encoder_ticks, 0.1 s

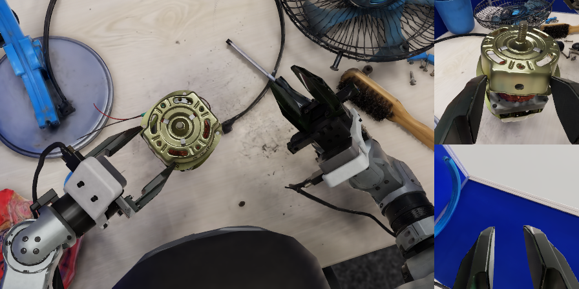R joints -15 -26 11 21 -13 -74 -11, 259 -111 211, 57 52 64, 25 -85 46, 23. L joints -3 42 0 -39 -27 27 -40, 235 55 133, 47 -84 -27, -88 -47 -9, 55. Camera 113 5 709, 19 -5 -98, -25 -97 0
1877,1754,2175,2284,1902,1201,1922,23,2017,2528,2043,1601,1742,2358,1589,55

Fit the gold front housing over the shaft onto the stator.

1877,1754,2175,2284,1902,1201,1922,24,2043,2509,2025,1581,1769,2351,1624,35
